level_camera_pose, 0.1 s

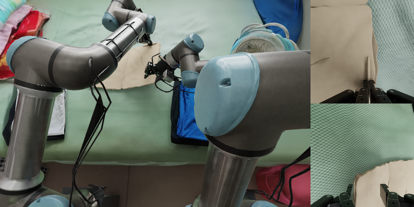R -33 728 507, -57 82 7, -82 -57 8, 52. L -39 729 748, 42 90 -4, 16 -3 99, 5. Camera 814, -1 89 45, 100 1 0
R492682377443582507418443508052 L490682437542590496516497599005

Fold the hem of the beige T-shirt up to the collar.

R491682377443582507418443508052 L488679437543590496518496598024
